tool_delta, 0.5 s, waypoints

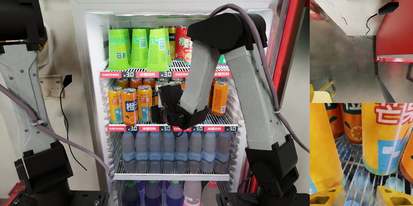R 14 326 705, -24 33 91, 97 2 25, 29. L -383 63 592, -2 87 48, 100 3 0, 94. Camera 371, -1 38 93, 100 1 0

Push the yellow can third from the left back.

R484459475502497499503 L500500500
